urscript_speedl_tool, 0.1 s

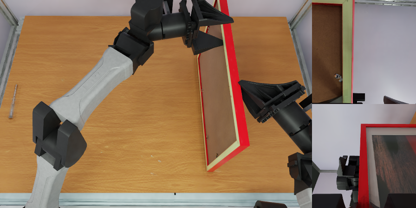R 203 514 268, -53 0 85, 0 100 0, 18. L 167 483 396, 98 0 20, -1 -100 3, 74. Camera 843, 1 92 40, 100 -2 0

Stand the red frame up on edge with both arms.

speedl(in_tool([0.003, 0.000, -0.003, 0.00, -0.02, 0.03]), a=5) # right
rq_move(255) # right
speedl(in_tool([0.003, 0.002, 0.000, -0.01, 0.03, 0.01]), a=5) # left
rq_move(0) # left
